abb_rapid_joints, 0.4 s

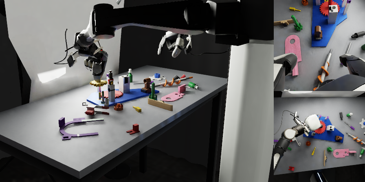R joints -44 -27 46 31 27 -43, 415 -232 178, 6 66 -75, 99 -15 -4, 79, tips -8 -124 81, -7 -19 89, -23 -74 14, -41 -74 7, -58 -73 -5. L joints 21 -69 90 98 -36 -15, 508 145 109, -13 -14 -98, 55 -84 5, 17, tips 14 -92 76, 14 -50 76, 18 -72 14, 35 -73 4, 53 -71 -3. Camera -527 1046 492, 64 -71 -31, -74 -67 0
T_ROB_R: MoveAbsJ [-43.5,-27.3,45.5,30.8,27.1,-43.1], vmax, fine, tool0;
T_ROB_R: g_MoveTo 79.3;
T_ROB_R: Set_thumb [-8.4,-123.8,80.5];
T_ROB_R: Set_index [-7.5,-19.2,88.7];
T_ROB_R: Set_middle [-23.1,-74.3,14.5];
T_ROB_R: Set_ring [-40.8,-74.2,7.4];
T_ROB_R: Set_little [-58.0,-72.7,-4.9];
T_ROB_L: MoveAbsJ [21.3,-69.0,89.8,97.9,-35.8,-15.4], vmax, fine, tool0;
T_ROB_L: g_MoveTo 16.5;
T_ROB_L: Set_thumb [14.0,-92.2,76.4];
T_ROB_L: Set_index [13.6,-49.7,76.1];
T_ROB_L: Set_middle [18.3,-72.4,14.1];
T_ROB_L: Set_ring [35.2,-72.8,4.2];
T_ROB_L: Set_little [52.6,-71.4,-3.1];

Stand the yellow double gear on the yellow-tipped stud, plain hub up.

T_ROB_R: MoveAbsJ [-42.1,-26.2,46.8,29.8,24.7,-46.0], vmax, fine, tool0;
T_ROB_R: g_MoveTo 85.3;
T_ROB_R: Set_thumb [-8.5,-123.5,80.6];
T_ROB_R: Set_index [-7.5,-19.5,88.7];
T_ROB_L: MoveAbsJ [23.8,-70.0,90.7,93.6,-35.2,-11.4], vmax, fine, tool0;
T_ROB_L: g_MoveTo 0.0;
T_ROB_L: Set_thumb [14.0,-92.1,76.3];
